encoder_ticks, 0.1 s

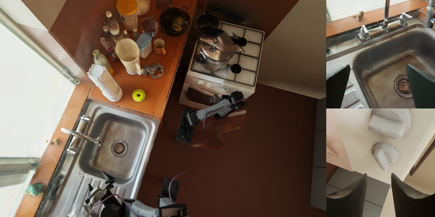R joints -142 161 50 84 -42 -116, -297 -571 -169, -12 -93 -34, 9 -35 93, 36. L joints 16 76 30 43 46 2, 378 216 151, 87 -49 -5, -49 -87 2, 86. Camera 84 23 1116, 8 -26 -96, -96 -29 0
427,3878,2620,2998,1573,725,36,2235,2916,2384,2532,2576,2071,86

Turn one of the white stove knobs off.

457,3894,2657,2996,1604,746,36,2235,2916,2384,2532,2576,2071,87
